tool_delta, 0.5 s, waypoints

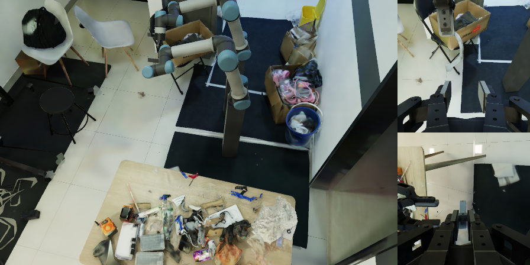R -287 1510 1673, -5 76 -65, 14 65 75, 11. L -279 1533 1566, 14 64 76, 98 0 -18, 34. Camera 1887, 0 83 56, 100 0 0

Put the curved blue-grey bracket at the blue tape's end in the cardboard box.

R610650469490520506489 L500500500500500500501
